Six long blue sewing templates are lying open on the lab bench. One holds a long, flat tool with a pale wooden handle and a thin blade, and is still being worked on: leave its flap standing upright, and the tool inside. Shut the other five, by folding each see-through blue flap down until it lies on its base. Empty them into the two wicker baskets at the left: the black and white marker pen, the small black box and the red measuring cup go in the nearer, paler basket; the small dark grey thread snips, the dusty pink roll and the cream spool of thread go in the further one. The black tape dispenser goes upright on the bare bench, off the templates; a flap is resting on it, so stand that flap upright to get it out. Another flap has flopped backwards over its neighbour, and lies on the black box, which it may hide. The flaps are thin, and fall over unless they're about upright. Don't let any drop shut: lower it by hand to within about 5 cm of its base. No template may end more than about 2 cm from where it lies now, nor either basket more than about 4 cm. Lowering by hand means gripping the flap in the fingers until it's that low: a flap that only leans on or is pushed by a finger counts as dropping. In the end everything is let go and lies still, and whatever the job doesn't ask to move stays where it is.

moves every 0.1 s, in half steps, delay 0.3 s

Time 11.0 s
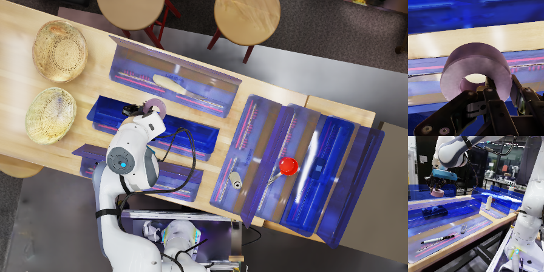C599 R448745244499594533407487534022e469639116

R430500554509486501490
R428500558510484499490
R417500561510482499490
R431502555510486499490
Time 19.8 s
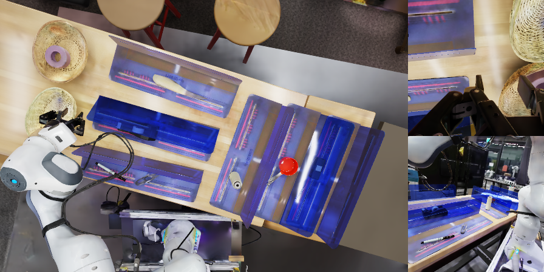C599 R390738235503592539408488536046e457642120

R545482418499516497500
R546480416499516497500
R548480412498518499500
R553478404497520498500
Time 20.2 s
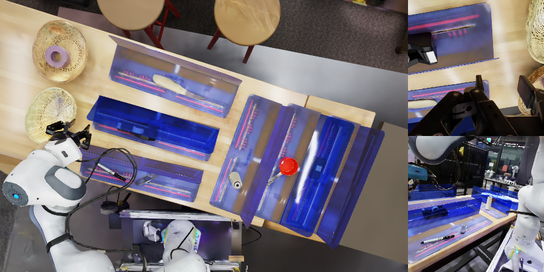C599 R396736226507592537411489545046e460639112

R542482418498516499500
R542480416498516499500
R543480409498518499500
R550480402496520500500
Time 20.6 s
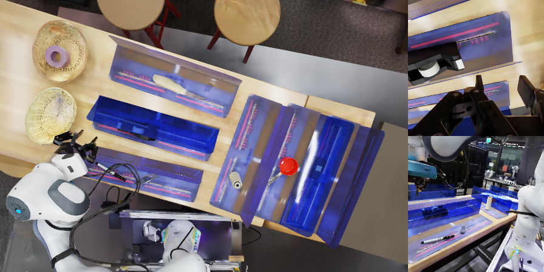C599 R403734216513593535416491554046e465637104

R536484417497516501500
R538484414496516502500
R539488407496520502500
R544488399494522503500
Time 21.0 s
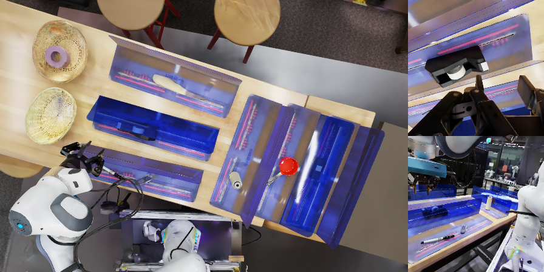C599 R411730206518593533423493563046e470636094

R531492418496516502500
R532500417496516502500
R537510413496520502500
R537518411495522504500
